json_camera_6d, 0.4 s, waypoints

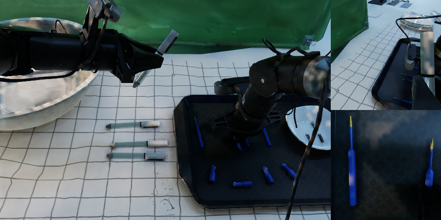R 164 61 631, -6 55 84, 98 -11 14, 6. L -21 -96 492, 88 -4 47, 39 62 -68, 13. Camera 518, 3 -67 -74
{"right": {"position": [0.164, 0.061, 0.631], "rotation": [-0.166, -0.831, 0.531, 0.984, -0.108, 0.140], "gripper": 0.006}, "left": {"position": [-0.021, -0.096, 0.492], "rotation": [0.267, -0.781, -0.564, 0.388, 0.623, -0.679], "gripper": 0.013}}

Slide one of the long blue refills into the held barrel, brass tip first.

{"right": {"position": [0.165, 0.025, 0.590], "rotation": [-0.209, -0.843, 0.495, 0.977, -0.161, 0.138], "gripper": 0.000}, "left": {"position": [-0.021, -0.095, 0.491], "rotation": [0.270, -0.780, -0.564, 0.386, 0.625, -0.679], "gripper": 0.000}}
